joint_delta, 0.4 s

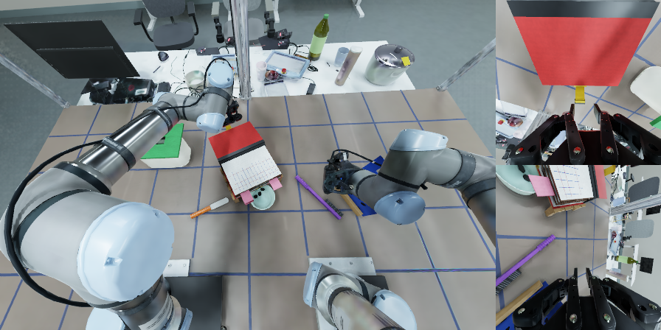R joints 68 -98 118 30 73 72, 449 -326 210, 67 3 -74, 74 3 67, 21. L joints -106 -123 -77 -55 103 140, 718 98 185, 31 14 -94, -45 89 -1, 44. Camera 181 -34 810, 42 3 -91, -2 -100 -5

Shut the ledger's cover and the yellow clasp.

R500500500500500500501 L498489512502500519501
